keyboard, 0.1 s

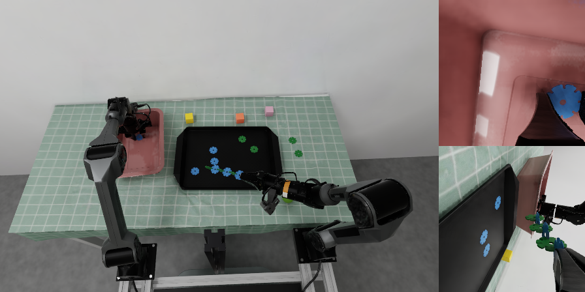R 76 782 324, -87 29 39, -33 -94 -3, 1. L -356 914 571, 0 100 6, 95 -2 30, 31. Camera 932, -1 87 49, 100 1 0

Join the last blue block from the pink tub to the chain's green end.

R> x1 L> d3 r13 s3 e3 x6
